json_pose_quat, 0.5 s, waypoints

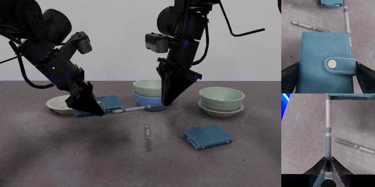R 300 -54 130, -13 30 -95, 94 34 -3, 7. L 278 102 127, 21 -61 -77, -94 -33 0, 78. Camera -319 -10 353, 95 2 -32, 2 -100 0
{"right": {"position": [0.300, -0.054, 0.130], "rotation": [0.142, -0.567, -0.807, -0.084], "gripper": 0.007}, "left": {"position": [0.278, 0.102, 0.127], "rotation": [0.198, 0.767, -0.544, 0.279], "gripper": 0.078}}

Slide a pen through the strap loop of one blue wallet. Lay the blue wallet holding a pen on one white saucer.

{"right": {"position": [0.288, -0.012, 0.130], "rotation": [0.146, -0.571, -0.804, -0.081], "gripper": 0.000}, "left": {"gripper": 0.067}}
